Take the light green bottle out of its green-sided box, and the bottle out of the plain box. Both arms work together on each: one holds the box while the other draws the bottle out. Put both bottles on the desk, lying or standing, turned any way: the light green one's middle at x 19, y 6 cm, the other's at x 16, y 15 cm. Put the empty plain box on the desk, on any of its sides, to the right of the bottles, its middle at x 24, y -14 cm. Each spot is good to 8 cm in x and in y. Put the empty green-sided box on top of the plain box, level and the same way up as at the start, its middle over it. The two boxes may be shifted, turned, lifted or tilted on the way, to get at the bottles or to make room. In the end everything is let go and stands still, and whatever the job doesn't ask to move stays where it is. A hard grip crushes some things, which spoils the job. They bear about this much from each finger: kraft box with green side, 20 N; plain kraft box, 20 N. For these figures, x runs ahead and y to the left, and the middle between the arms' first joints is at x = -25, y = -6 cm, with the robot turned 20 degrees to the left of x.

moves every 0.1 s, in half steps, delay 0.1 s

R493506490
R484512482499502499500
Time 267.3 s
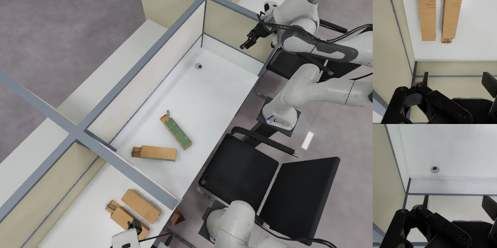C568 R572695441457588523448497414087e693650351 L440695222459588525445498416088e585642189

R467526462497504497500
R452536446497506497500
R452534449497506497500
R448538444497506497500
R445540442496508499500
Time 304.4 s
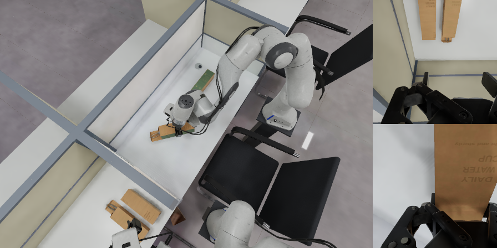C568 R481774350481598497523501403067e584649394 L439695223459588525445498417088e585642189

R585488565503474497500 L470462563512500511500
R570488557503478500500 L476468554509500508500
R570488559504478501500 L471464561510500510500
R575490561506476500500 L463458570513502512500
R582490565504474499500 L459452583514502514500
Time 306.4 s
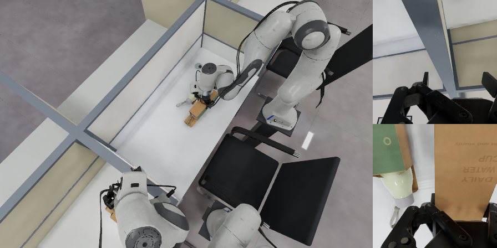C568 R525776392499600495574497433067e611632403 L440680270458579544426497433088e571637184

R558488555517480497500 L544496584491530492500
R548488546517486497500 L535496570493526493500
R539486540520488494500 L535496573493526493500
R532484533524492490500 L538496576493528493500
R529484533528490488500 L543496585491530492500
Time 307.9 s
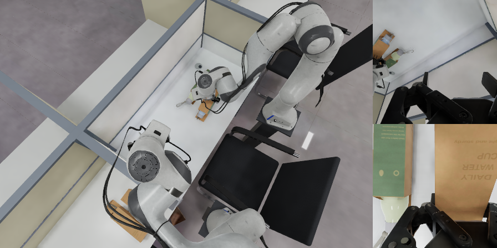C568 R537772400520594526583497444067e611631397 L462683309486588545404498474088e553629191

R489502509511504500500 L548554568487536496500
R490502510509502503500 L533540549490528496500
R490502510509502503500 L533542546489526497500
R490500510507502504500 L535546547490528499500
R492500509506502503500 L543554553487532499500
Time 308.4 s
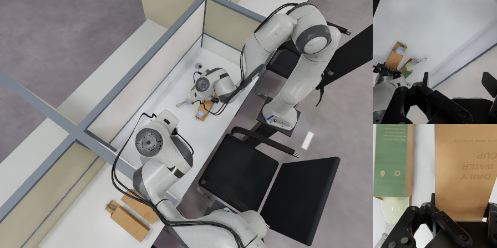C568 R536773401522593529583498444067e609632398 L470693319494592539400497491088e547626198

R494500506 L536546546490528499500
L535548550490528499500
L535552553490530499500
R501500499 L541558559490532499500
R501500499499500501500 L532546550493526499500
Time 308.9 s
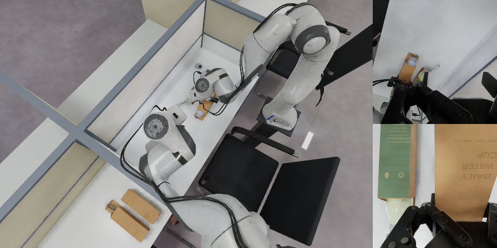C568 R535773402522593531582500443067e608632398 L478703326500595533400497509088e543625205

R501504499494500503500 L532550553493526499500
R501508499492500506500 L531552557492528500500
R501510499487500510500 L537558563492532500500
R503510500487500507500 L528548555494526500500
R508514500482500510500 L529552556494524500478
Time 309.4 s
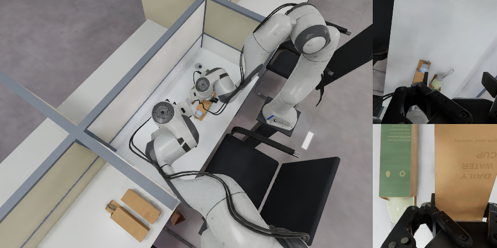C568 R534773402520594529582501443067e609632399 L486714334505597525403499525088e540624215

R511516500476498513500 L529556556494524500478
R511520500472498518500 L535562562494526500482
R514514503478498515500 L526550553497520500492
R517510505479498516500 L527556556499518499500
R516510504478496517500 L527560556500516500500
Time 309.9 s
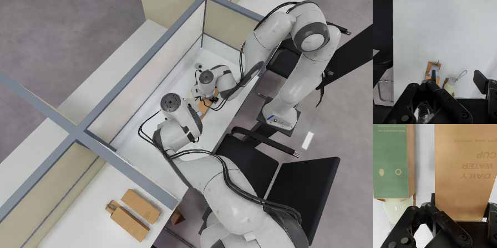C568 R534778402513598517581499442067e610632402 L492724342508598519407500538066e537624226

R514512503474496522500 L531568557500516500500
R516508504479496519500 L525556549500512500500
R516508507479498519500 L526560550501510499500
R514508503478498520500 L525562552503510497500
R513512501475498520500 L529570556504510499500
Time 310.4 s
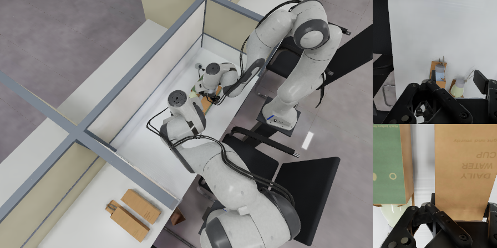C568 R534781402503600502582498442067e612632405 L498736349509598517410500544066e536626236

R511510503479498519500 L524558548503508500500
R508512500481498517500 L525562549503508500500
R506512497479498519500 L528564552503510500500
R503512494478498520500 L531572555504510499500
R503510497482498516500 L524560548504508499500
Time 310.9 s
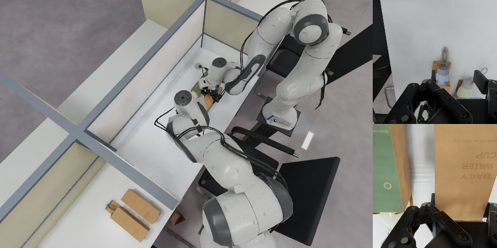C568 R536784403495599490582499443067e614633410 L503748356509598517412500548066e535629246

R503508497485500513500 L525564549501508499500
R499504496488500513500 L525566552501510499500
R497500494489500512500 L531572557504510499500
R499498496492500511500 L524560550504508499500
R500498497495500509500 L524558548504508499500
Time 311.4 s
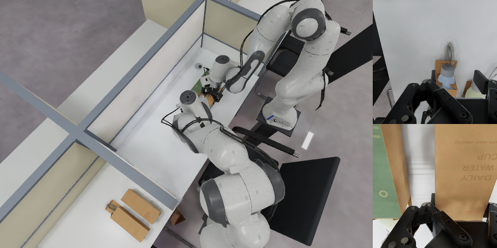C568 R536786403490598482582498443067e616635417 L509760362510598516415501552066e534633256

R501498496495500509500 L519552543503508500500
R501498496496500507500 L518546542503506500500
R501498496496500507500 L516540538504506499500
R501498496497500506500 L513534535504506499500
R503498497 L508522527
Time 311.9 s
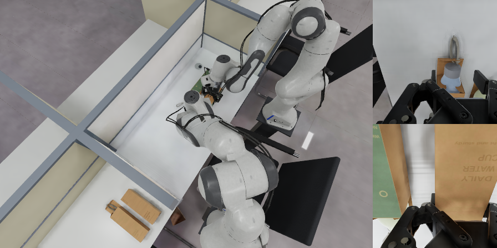C568 R536786403488597481582499443067e616636418 L513769368511598516416501555066e533638265

L505518524
L505516521
L506516523
L507516521
R499498504 L507518521
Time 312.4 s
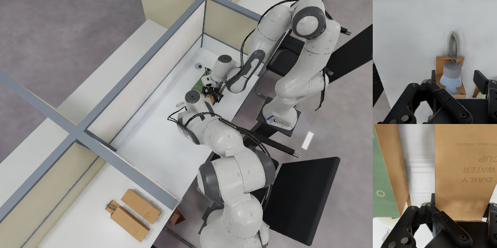C568 R536786402486597479582499443067e617636419 L514773370511598516417501555066e533641268

R499498504 L507516521
R499498504 L506512517503504500500
R499498504 L505508515
R499498504 L503504514
R499498504 L500502511
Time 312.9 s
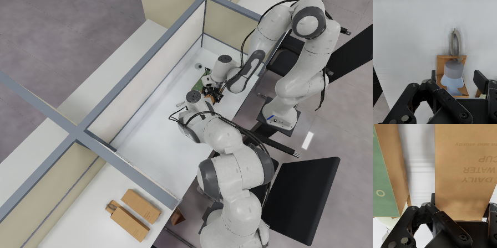C568 R536786402486597479582499443067e617636419 L516775371511598515417501556066e533642270

R499498504 L499502510
R499498504 L499502510
R499498504 L500502508
R500498503 L500502506
hold
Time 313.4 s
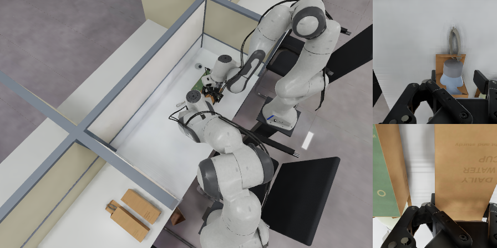C568 R536785402486597480582500443067e617636419 L516775373511598516418500557066e533643270

hold
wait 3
L500504503
L502508507
L504522513
L506532517
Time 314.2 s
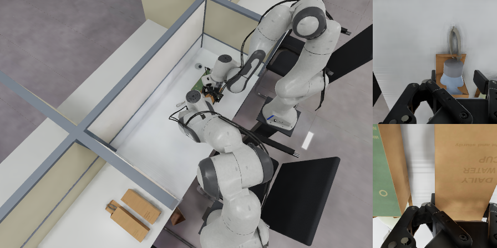C568 R536785403486597480582500443067e617636418 L516776373512598517418500557066e533643271

L505544518
L503552520
L502552516
L500550511
L499538507
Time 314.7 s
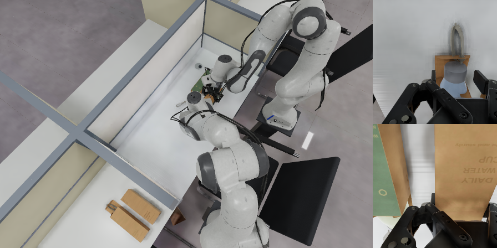C568 R536785403486597480582500443067e617636418 L517783376511598517418500557066e533648276

L497530506
L496516504
L497508503
L497502503
hold
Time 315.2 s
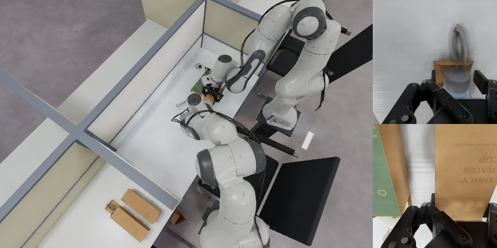C568 R536785403486597480582500443067e617636418 L517788376511598516418500557066e532651278

hold
hold
L497500500501500499460
L497500500501500499460
L499500499501500499460
L499500499500500500460
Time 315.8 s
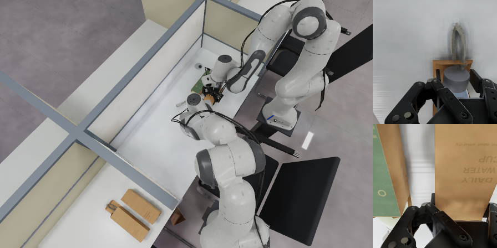C568 R536785403487597480582500443067e617636418 L517788377512598517418500557048e532651278

L501500499500500500460
L501500499500500500460
L501500499500500500460
L501500499500500500460
hold
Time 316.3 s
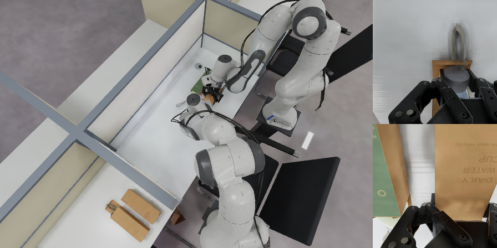C568 R536785403487597480582500443067e617636418 L517788377512598517418500557040e531651278

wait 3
R499498501 L500498497
R499496501 L500496497
R499492501 L500492497
R499488501 L499488496
R499486501 L493484487
R499486501 L488480480
R500490503 L477480464
R501492504 L468480447
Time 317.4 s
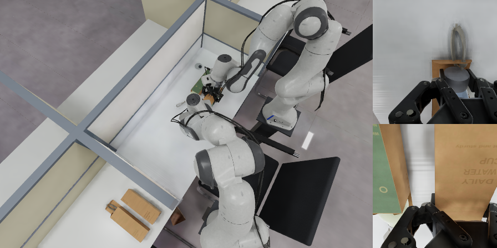C568 R536784402487597480582499443067e618635417 L516788377512598517418500557040e531650278

R503496506 L456482427
R504498507 L447482416
R506498506 L446480409
R504500504 L446478406
R504500504 L449476406
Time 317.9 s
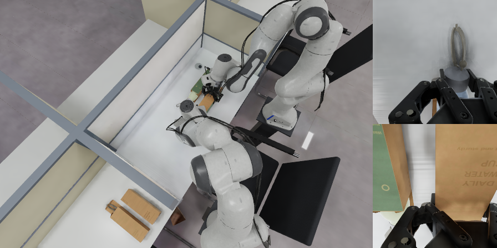C568 R535783402487597480582499442067e618634417 L508788366512598517418500557040e527647274

R504500501 L450476408
L453476408
L454476409
L456474410
L457470412
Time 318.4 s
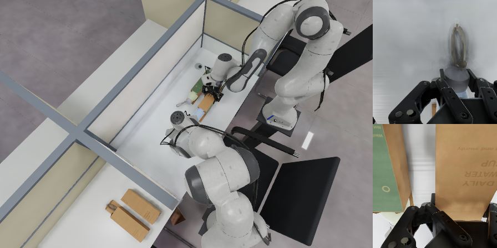C568 R536783403487597480582499443067e619634417 L497788351512598517418501557040e523642267

L457470412
R499500501 L462470416
L475472434
R497502500 L481476442
R497504500 L486480451
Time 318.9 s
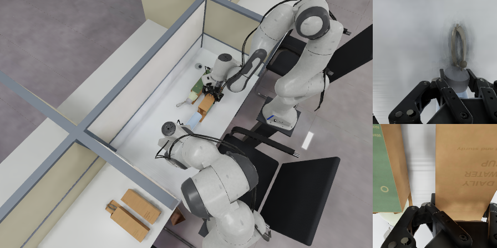C568 R536783403487597480582499443067e619634417 L488787338512598517418501557040e521639260

R497504500 L489484456
R497504500 L492484462
R497508500 L492488468
R497510500 L495488473
R497510500 L495490476
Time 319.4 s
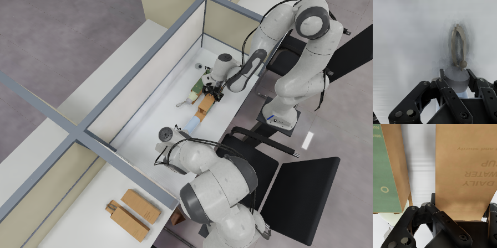C568 R536783403487597480582499443067e619634417 L485787331512598517418501557040e520637258

R497510500 L497492477
R497510497 L498494482
R497512497 L500498486
R497512497 L501496490
R496510496 L501496493
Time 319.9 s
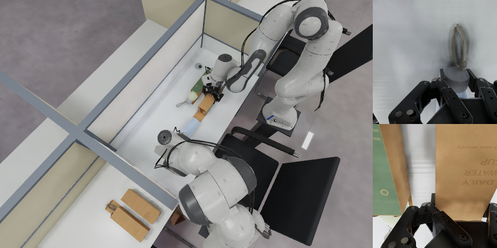C568 R536784403487597481582500443067e618635417 L484789329512598517418500557040e519637257

R496508496 L501494496
R496506496 L501494496
R496506496 L501494496
R496506496 L501494496
R496506496 L501494496
R497506494 L500494497
